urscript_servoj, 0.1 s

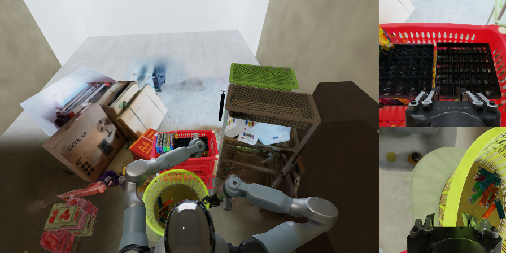R joints -150 -21 108 128 -13 25 -46, 304 -74 594, 2 53 -85, 9 85 53, 51. L joints 144 83 -111 -67 -144 21 -66, 696 -55 645, 56 -1 -83, -2 -100 0, 32. Camera -97 -11 1725, 69 -1 -73, -4 -100 -3
servoj([-2.6118, -0.3661, 1.8839, 2.2377, -0.2255, 0.4301, -0.7956]) # right
rq_move(129) # right
servoj([2.5142, 1.4440, -1.9447, -1.1737, -2.5212, 0.3646, -1.1511]) # left
rq_move(176) # left

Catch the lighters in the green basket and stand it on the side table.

servoj([-2.6017, -0.3490, 1.8885, 2.2411, -0.2096, 0.4487, -0.8059]) # right
rq_move(128) # right
servoj([2.5112, 1.4437, -1.9478, -1.1741, -2.5238, 0.3677, -1.1550]) # left
rq_move(178) # left
